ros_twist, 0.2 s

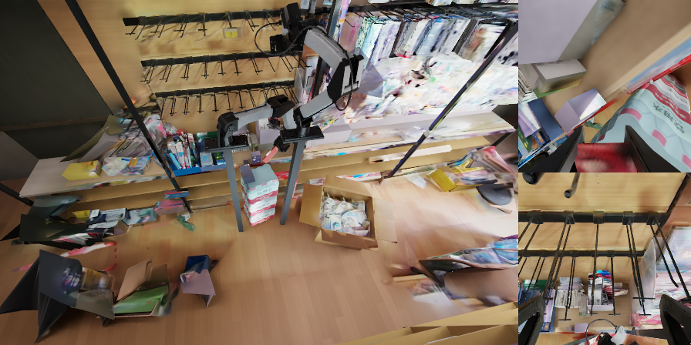R 274 -132 806, 83 -1 -55, 0 -100 2, 98. L 240 -139 169, 45 28 -85, -55 -66 -51, 34. Camera -742 163 1234, 59 -11 -80, -18 -98 0

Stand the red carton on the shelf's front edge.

right_twist: {linear: {x: 0.000, y: 0.000, z: 0.000}, angular: {x: 0.00, y: 0.00, z: 0.00}}
right_gripper: {position: 0.098}
left_twist: {linear: {x: 0.025, y: -0.017, z: -0.016}, angular: {x: -0.40, y: -0.48, z: 0.33}}
left_gripper: {position: 0.030}
